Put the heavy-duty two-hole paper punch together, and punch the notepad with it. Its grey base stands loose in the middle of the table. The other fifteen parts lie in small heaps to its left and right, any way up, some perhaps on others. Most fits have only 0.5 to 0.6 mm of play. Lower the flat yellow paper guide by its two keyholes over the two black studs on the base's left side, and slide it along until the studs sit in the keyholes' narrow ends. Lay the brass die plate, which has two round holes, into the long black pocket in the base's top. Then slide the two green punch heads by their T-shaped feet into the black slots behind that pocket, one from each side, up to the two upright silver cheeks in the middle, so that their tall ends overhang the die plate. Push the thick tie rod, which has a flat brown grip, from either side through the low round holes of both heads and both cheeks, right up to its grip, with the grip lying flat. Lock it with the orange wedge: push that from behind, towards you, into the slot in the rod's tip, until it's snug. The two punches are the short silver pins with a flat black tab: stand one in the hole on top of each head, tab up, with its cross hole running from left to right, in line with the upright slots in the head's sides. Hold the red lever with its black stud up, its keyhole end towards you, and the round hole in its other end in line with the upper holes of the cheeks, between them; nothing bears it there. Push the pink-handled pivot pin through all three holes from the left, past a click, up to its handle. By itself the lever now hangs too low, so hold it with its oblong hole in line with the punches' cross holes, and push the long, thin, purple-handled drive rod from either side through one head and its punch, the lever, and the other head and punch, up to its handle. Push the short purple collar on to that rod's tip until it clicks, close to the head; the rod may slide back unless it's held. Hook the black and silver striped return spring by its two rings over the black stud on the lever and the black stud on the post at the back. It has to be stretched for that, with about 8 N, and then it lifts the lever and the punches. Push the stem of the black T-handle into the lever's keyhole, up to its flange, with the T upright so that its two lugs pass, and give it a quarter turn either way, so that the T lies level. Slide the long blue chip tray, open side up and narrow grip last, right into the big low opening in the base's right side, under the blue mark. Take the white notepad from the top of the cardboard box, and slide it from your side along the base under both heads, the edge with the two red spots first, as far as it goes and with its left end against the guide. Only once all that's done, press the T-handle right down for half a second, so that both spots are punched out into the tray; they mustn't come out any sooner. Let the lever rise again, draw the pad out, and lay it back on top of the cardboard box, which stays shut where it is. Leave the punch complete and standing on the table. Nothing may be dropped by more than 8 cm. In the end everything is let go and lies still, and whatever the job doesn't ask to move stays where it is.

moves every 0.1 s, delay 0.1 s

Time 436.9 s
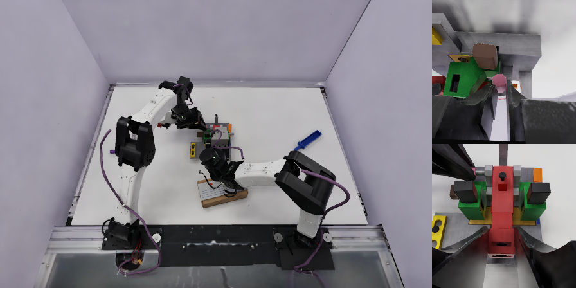C559 R503695365499531595600500501030 L488697387533594498498502600014

L520501502502500498490
L520501502502500497490
L520501502502500497490
L520501501503500497490
L520501501503500497490
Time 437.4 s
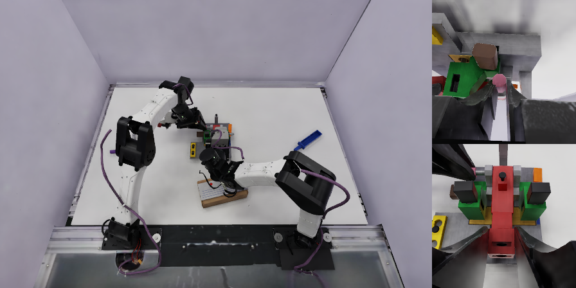C559 R503695365499531595600500501030 L488697387533595498498502600014

L523499501503501496490
L526499501503501495490
L527498501503502495490
L529497501503502494490
L532496500504503492490
L533496500504503492490
L532496500504503492490
L532496500504503492490
L532496500504503492490
L532496500504503492490
L532495500504503492490
L532496500504503492490
L532496500504503492490
L532496500504503492490
L535494500504503491490
L538493499504504490490
L539493500504504490490
L541492499504504489490
L544490499505505488490
L544490499505505488490
L544490499505505488490
L544490499505505488490
L544490499505505488490
L544490499505505488490
L544490499505505488490
L544490499505505488490
L544490499505505488490
L544490499505505488490
L547489498505505487490
L550488498505506486490
L550487498505506485490
L552486497505506484490
L555485497506507483490
L555485497506507483490
L555485497505507483490
L555485497505507483490
L555485497506507483490
L555485497506507483490
L555485497505507483490
L555485497505507483490
L555485497506507483490
L555485497506507483490
L556484496506507483490
L558484496506507482490
L558483496506507482490
L558484496506507482490
L558484496506507482490
L558484496506507482490
L558484496506507482490
L558483496506507482490
L558484496506507482490
L557484496506507482490
L558486495505508483490
L558488494505508484490
L558488494505508484490
L558488494505508484490
L558488494505508484490
L558488494505508484490
L558488494505508484490
L558488494505508484490
L558488494505508484490
L558488494505508484490
L544489494505507487490
L532489495505506490490
L531490495504506490490
L527490495504506491490
L522491496504505492490
L519492496504504493490
L515492497504504493490
L511493497504503494490
L508494497504503495490
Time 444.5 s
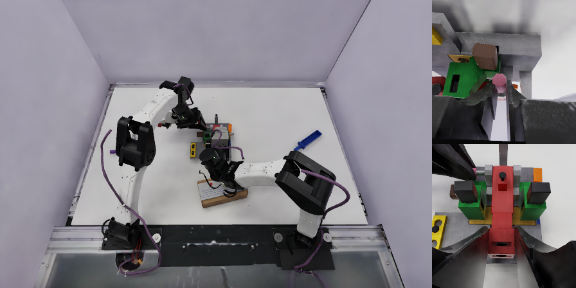C559 R503695365499531595600499501030 L488698387533595499498502600013

L504494498503502496490
L499494499503501498490
L498494498503501499490
L496495499
L493497500502500500490
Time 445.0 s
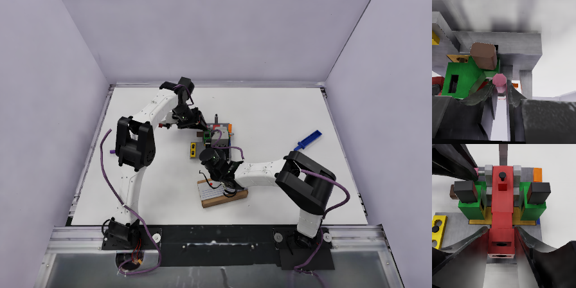C559 R503695365499531595600499501030 L489698387534594499499501600014

L491498500
L490499500
L489500500502499501490
L489500500
L489500500
L489500500
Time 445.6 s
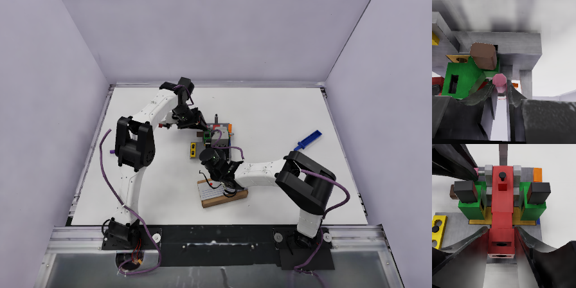C559 R503695365499531595600499501030 L489698387534594500499501600014

L489500500
L491500499
L492499499
L493500499
L493499499
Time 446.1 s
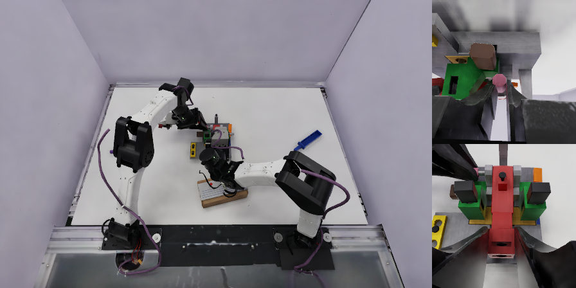C559 R503695365499531595600499501030 L489698387535594502499498600014

L493499500
L494499499
L494499499
L494499499
L494499499
L494499499
L495499499
L495500499
L497499499
L504500500
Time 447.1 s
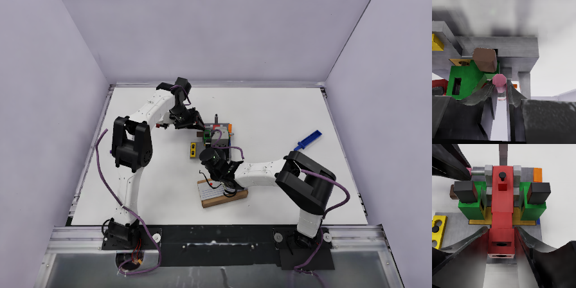C559 R503695365499531595600499501030 L486698387533594501498500600014

L511500501
L511500502
L510500502
L509500503
L508501502
L508501501
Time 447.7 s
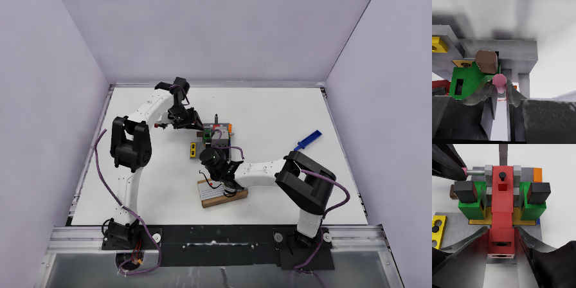C559 R503695365499531595600499501030 L485697386533594501498500600014

L507501500
L506501500
L505501500499500498490
L505501500
L505501500
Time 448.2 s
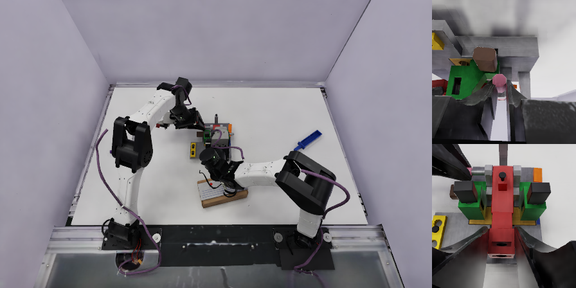C559 R503695365499531595600499501030 L487697387533595502498499600014

L505501499
L506501499
L506501499
L507502499
L507502499
L508501499
L509501499
L510501499
L510501499
L511501499
L512501500
L512501500
L513501500
L514501500499501497490
L515502500499501497490
L516501500499501497490
L516501500499501497490
L517501500499501497490
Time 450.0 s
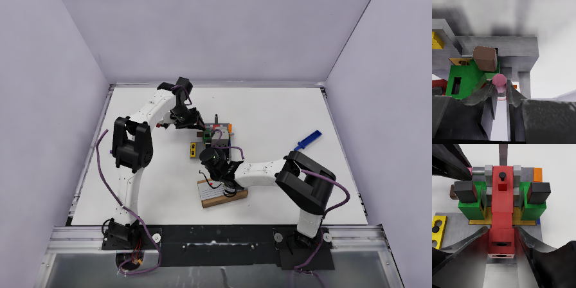C559 R503695365499531595600500501030 L487697387531595502498498600014

L520501500498501496490
L522501500498501496490
L524500501498501496490
L527500501499501495490
L526500501499501495490
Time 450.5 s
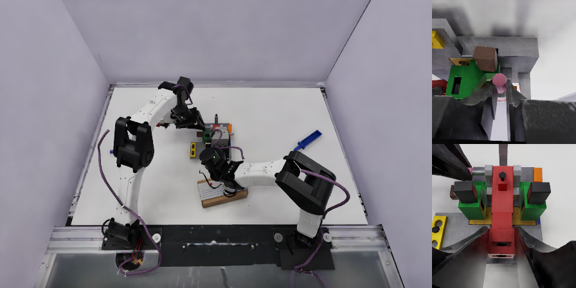C559 R503695365499531595600500501030 L487697387529596501498499600014

L526500501500501494490
L526500501499501493490
L526500501499501493490
L526500501499501493490
L526500501500501492490
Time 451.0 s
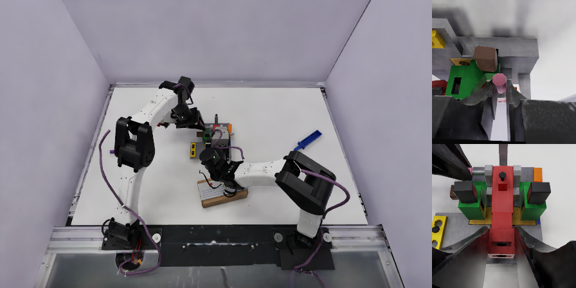C559 R503695365499531595600500501030 L487697387528596501498499600014

L527500501500501492490
L527500501500501492490
L530499501500502492490
L532499500500502491490
L534499500500503490490
L537498500501503489490
L540497500501503489490
L540498500501503489490
L539497500501503489490
L539497500501503488490
L539497500501504488490
L539497500501504488490
L539497500501504488490
L539497500501504488490
L539497500501504488490
L540498500501504488490
L541499499501504489490
L541499499501504489490
L541499499501504489490
L541499499501504489490
L541499499501504489490
L541499499501504489490
L541499499501504489490
L541499499501504489490
L541499499501504489490
L530497497501504491490
L521495496501503493490
L515494495500503494490
L514494495500503494490
L510496495500503495490
L506498496499502496490
L506498496499502496490
L503500496499502496490
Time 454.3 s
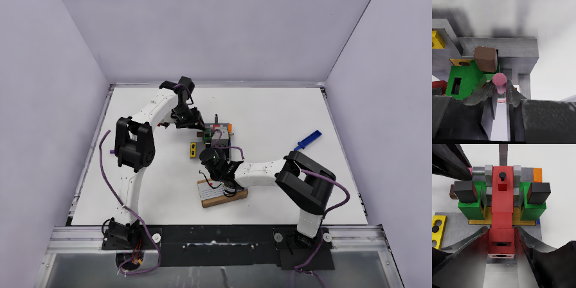C559 R503695365499531595600499501030 L487697387527596501498499600014

L500501496499502497490
L499501496499502497490
L497501498499502497490
L494502499499501498490
L494501499498501498490
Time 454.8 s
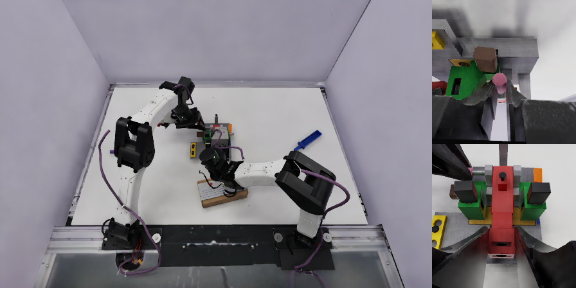C559 R503695365499531595600499501030 L487698387528596502498498600014

L493501499
L493501499
L495501499
L495501499
L496501500
L496501500499501497490
L496501500
L496501499
L497500499
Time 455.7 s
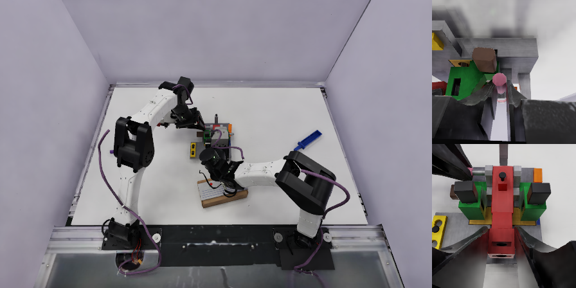C559 R503695365499531595600499501030 L487698387529596502499498600014

L497500499
L497500499
L497500499
L497500499
L497500499
